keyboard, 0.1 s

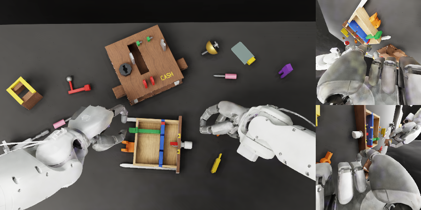R 116 966 166, -71 65 -29, -33 -66 -67, 0, tips -42 -88 187, -40 -93 186, -23 -75 100, -5 -78 94, 15 -85 83. L -88 933 162, 51 86 2, -4 0 100, 16, tips -39 84 193, -38 108 192, -17 77 102, 2 78 96, 21 80 84. Camera 1026, 0 97 23, 100 0 0

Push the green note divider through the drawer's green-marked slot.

R> d3 r1 L> z2
